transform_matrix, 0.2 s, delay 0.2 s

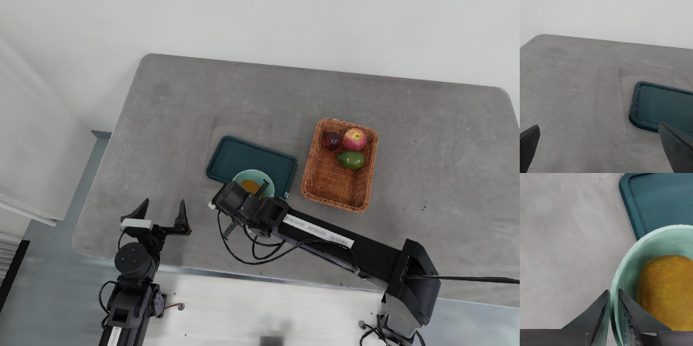R 262 107 100, 40 30 -87, 82 -55 18, 6. L 240 299 126, 97 1 -22, 3 -100 9, 91. Camera 33 45 839, 41 2 -91, 9 -100 2
right matrix: 0.418 0.818 0.395 0.262 0.781 -0.546 0.304 0.107 0.465 0.181 -0.867 0.100; gripper: 0.006
left matrix: 0.223 0.027 0.974 0.240 0.096 -0.995 0.006 0.299 0.970 0.092 -0.225 0.126; gripper: 0.091

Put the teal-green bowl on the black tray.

right matrix: 0.446 0.803 0.395 0.315 0.767 -0.571 0.293 0.115 0.461 0.173 -0.871 0.099; gripper: 0.000
